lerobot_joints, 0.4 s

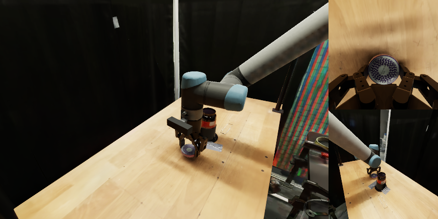R joints -171 -57 101 -135 -90 -75, 584 230 24, 0 0 -100, 99 -11 0, 63. Camera 339 660 464, 58 -67 -47, -77 -64 -3
{"j1.pos": -170.9, "j2.pos": -56.5, "j3.pos": 101.0, "j4.pos": -134.5, "j5.pos": -90.0, "j6.pos": -74.7, "grip.pos": 74}

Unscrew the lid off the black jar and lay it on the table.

{"j1.pos": -170.9, "j2.pos": -55.7, "j3.pos": 101.3, "j4.pos": -135.7, "j5.pos": -90.0, "j6.pos": -74.7, "grip.pos": 100}
